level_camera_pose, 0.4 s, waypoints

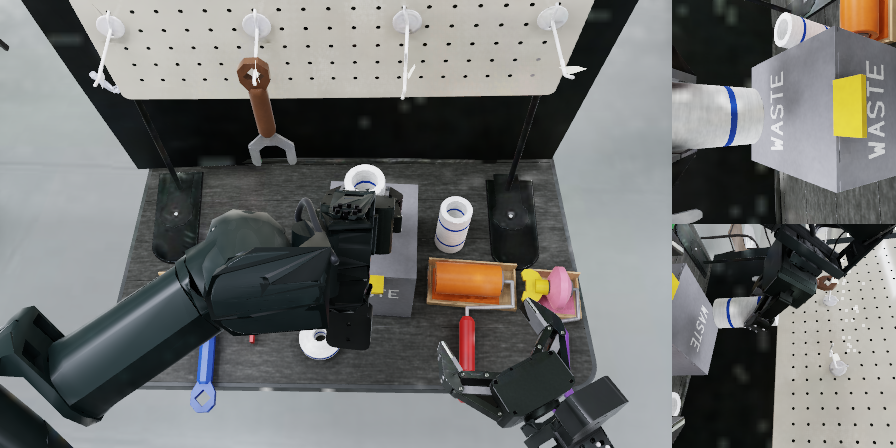R 128 626 255, -45 -1 89, 89 2 45, 107. L 5 610 409, 10 63 77, -99 1 13, 50. Camera 865, -5 85 52, 100 5 0
R532656314455499589589502545107 L501653352510563577401501513050

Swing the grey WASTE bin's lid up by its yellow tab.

R528660315460501592592503540082 L491654355511563577401498516008
